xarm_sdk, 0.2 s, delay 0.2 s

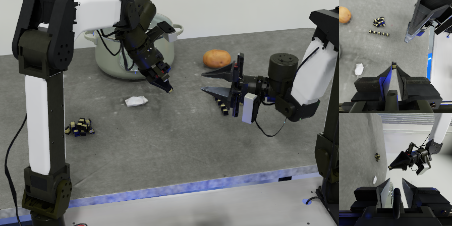R 276 -79 161, 40 92 1, -1 -1 100, 32. L 297 15 147, 9 -48 -87, -98 -22 2, 12. Camera -756 208 748, 83 -16 -53, -19 -98 0
right.set_servo_cartesian([276.2, -78.8, 160.8, 89.3, 0.5, 156.3])
right.set_gripper_position(313)
left.set_servo_cartesian([296.7, 14.8, 147.0, 178.8, -29.4, -76.9])
left.set_gripper_position(115)

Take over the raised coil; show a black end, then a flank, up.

right.set_servo_cartesian([276.4, -78.7, 160.9, 89.3, 0.5, 156.2])
right.set_gripper_position(317)
left.set_servo_cartesian([299.6, 6.7, 154.4, 180.4, -48.1, -78.8])
left.set_gripper_position(0)
